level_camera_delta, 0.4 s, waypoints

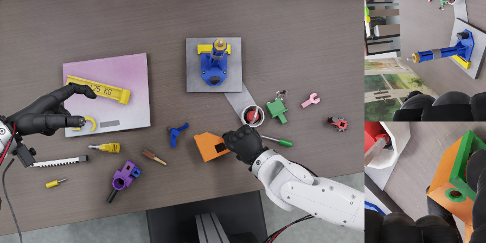R 162 1110 31, -22 97 -12, 42 -2 -91, 29, tips 9 -122 196, 12 -165 192, -3 -123 118, 10 -123 107, 23 -120 99. L -203 780 71, 99 6 -12, 4 74 68, 74, tips -51 97 200, -42 187 201, -27 122 116, -12 121 111, 6 120 104. Camera 1167, 0 100 8, 100 0 0

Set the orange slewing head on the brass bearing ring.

R498474502501500500471t500500500i500500500l500500500 L500500500500500500501t500500500i501499500
